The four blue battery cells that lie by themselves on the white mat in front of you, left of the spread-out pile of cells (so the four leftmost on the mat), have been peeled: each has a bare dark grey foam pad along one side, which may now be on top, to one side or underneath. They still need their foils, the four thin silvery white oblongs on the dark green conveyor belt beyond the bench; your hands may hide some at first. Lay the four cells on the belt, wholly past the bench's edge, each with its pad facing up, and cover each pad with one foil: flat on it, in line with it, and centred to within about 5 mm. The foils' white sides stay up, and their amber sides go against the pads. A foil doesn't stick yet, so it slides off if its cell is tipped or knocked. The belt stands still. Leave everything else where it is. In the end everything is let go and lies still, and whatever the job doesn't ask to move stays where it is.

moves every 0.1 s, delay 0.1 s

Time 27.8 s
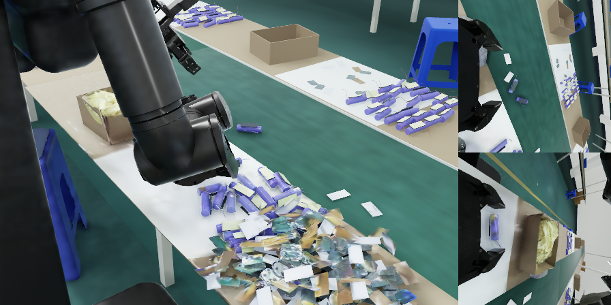C530 R451654529443557559572500569090e481594414 L480628581562576518527500404105e383596530

Re507498500 L495496502501493496500
L498497501500496497500
hold
hold
hold
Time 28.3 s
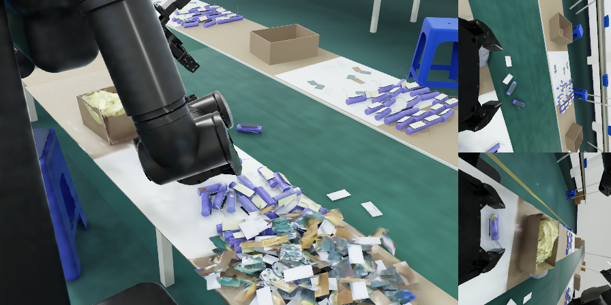C530 R451654529443557559572500569090e483594414 L479627582564573523534500406105e382597523

hold
hold
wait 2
R499505499
R499509499
R499511499
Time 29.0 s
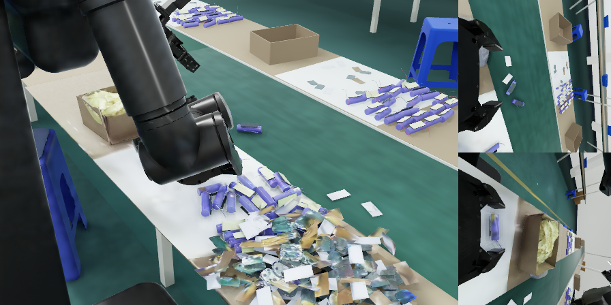C530 R451655529443557559572500569090e483594414 L479627581564573523534500406105e383597523

R498508499
R498507499500499500500
R498506500
R499506500
R500506501
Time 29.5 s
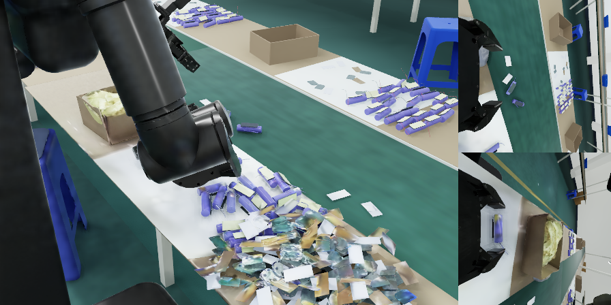C530 R451659528443557559572500569090e482594415 L479627581564573523534500406105e383597523

R500505501500500500465
R499502501500500500465
R499500501500499500475
R499500500500499500490e505498501
R499500500500500500490
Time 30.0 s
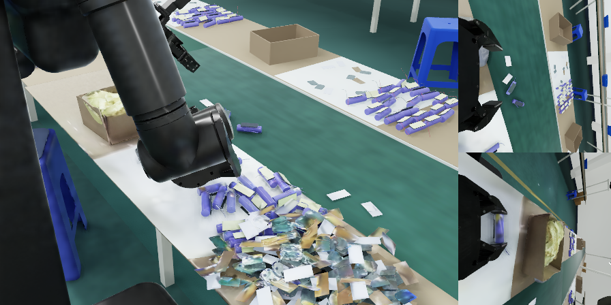C530 R451661528443557559572501570066e482594416 L479627581564573523534500406105e383597523

R500501500500500499490
hold
hold
hold
R500492499496497496490
